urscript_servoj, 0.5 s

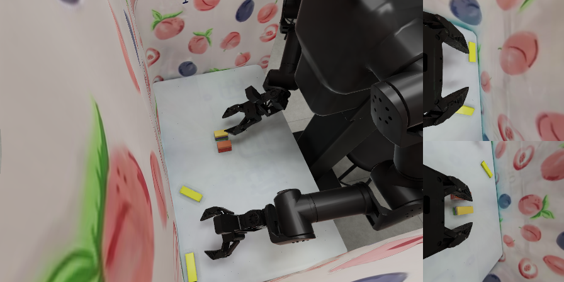R joints 27 -30 51 -99 -25 -17 -54, 215 -144 97, 81 -12 -57, -15 -99 -1, 67. L joints 20 17 0 -106 16 32 0, 413 272 99, 75 -8 -66, -9 -100 2, 95. Camera 400 387 972, -12 -47 -88, -97 24 0
servoj([0.4780, -0.5159, 0.8840, -1.7252, -0.4284, -0.3029, -0.9478]) # right
rq_move(75) # right
servoj([0.3494, 0.2987, -0.0021, -1.8548, 0.2833, 0.5556, 0.0005]) # left
rq_move(0) # left

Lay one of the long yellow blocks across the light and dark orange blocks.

servoj([0.5704, -0.6370, 0.6362, -1.6793, -0.6276, -0.4707, -0.8217]) # right
rq_move(25) # right
servoj([0.0153, 0.3614, -0.0571, -1.2741, 0.2986, 0.3823, -0.0955]) # left
